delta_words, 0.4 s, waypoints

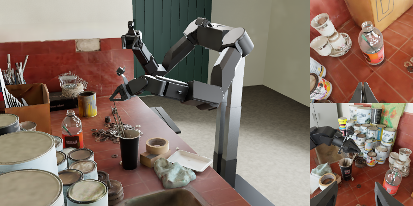R -137 341 1767, -15 17 -97, -99 -1 15, 46. L -184 503 1432, -86 49 16, 31 24 92, 2. Base. Camera 792, 0 34 94, 100 0 0

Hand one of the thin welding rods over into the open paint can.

R right 0 close 1 L left 24 up 146 away 30 tipaway 3 tipleft 2 close 2 B500500500
